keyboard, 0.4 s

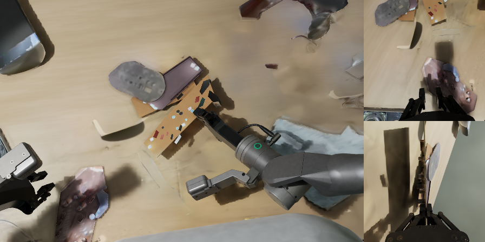R 35 860 261, -61 45 65, -39 -89 24, 2. L -254 781 104, 46 82 34, 60 0 -80, 20. Camera 920, 0 96 27, 100 0 0

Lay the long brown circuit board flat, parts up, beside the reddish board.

R> x2
